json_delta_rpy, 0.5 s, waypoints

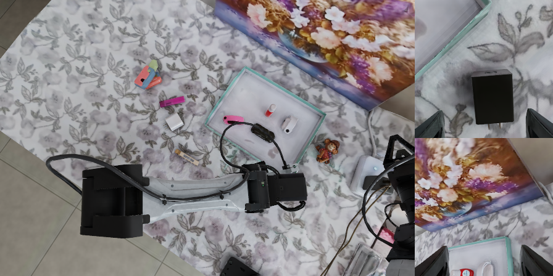R 443 -278 250, 83 37 -42, 1 -76 -65, 58. L 242 -95 69, 19 -18 -97, -67 -74 0, 66. Camera 161 21 769, 16 11 -98, 53 -85 -1

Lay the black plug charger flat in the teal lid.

{"right": {"position": {"x": -0.2, "y": 0.2, "z": -0.2}, "rotation": {"roll": 0.0, "pitch": 0.1, "yaw": -0.1}}, "left": {"position": {"x": -10.9, "y": -4.6, "z": -23.3}, "rotation": {"roll": 0.1, "pitch": 0.2, "yaw": 2.6}, "grip": 0.68}}
